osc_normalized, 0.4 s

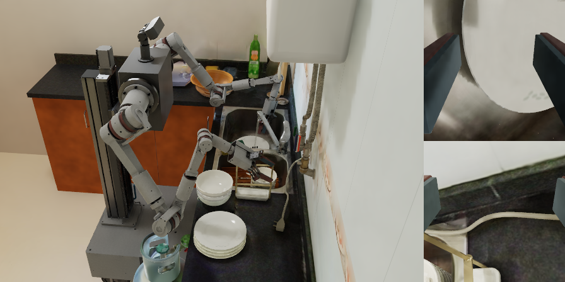R 551 -350 211, 81 12 -57, -8 -95 -31, 66. L 530 379 -74, -24 -34 -91, -53 -74 42, 45. Camera 452 -1621 1215, -9 82 -56, 99 10 0

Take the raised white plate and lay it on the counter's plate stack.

[0.000, 0.000, 0.000, 0.000, 0.000, 0.000, -0.67, -0.006, 0.006, -0.088, 0.004, 0.015, 0.021, -0.16]
